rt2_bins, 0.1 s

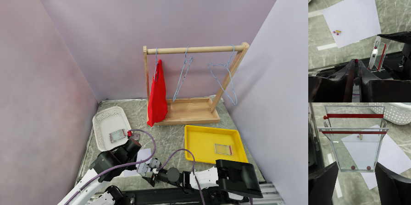R 126 136 103, 36 91 -20, 93 -37 0, 66. L 147 195 213, 47 -11 -88, -22 -98 1, 6. Camera -53 73 893, 66 -1 -75, -5 -100 -3

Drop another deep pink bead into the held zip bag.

0 128 128 128 128 128 128 97 126 123 127 128 126 123 255
